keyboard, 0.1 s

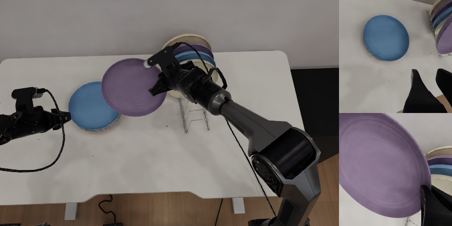R -23 731 447, -33 76 56, 80 -9 60, 3. L -308 733 314, 37 79 48, 92 -38 -8, 30. Camera 994, -1 91 41, 100 1 0

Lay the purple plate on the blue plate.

R> a16 f5 s13 k5 e1 x3
